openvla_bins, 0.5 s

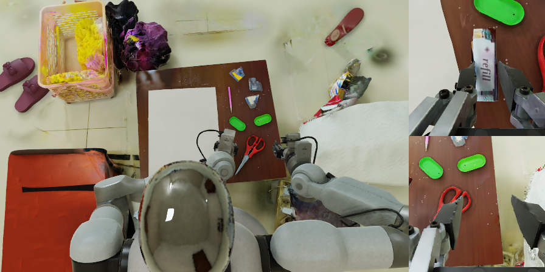R 287 21 1263, -4 -36 93, 100 -4 3, 49. L 97 20 1411, 14 -26 95, 97 22 -9, 23. Camera 1397, -1 -31 -95

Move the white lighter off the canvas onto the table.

128 128 128 128 128 128 136 135 143 154 128 129 131 107
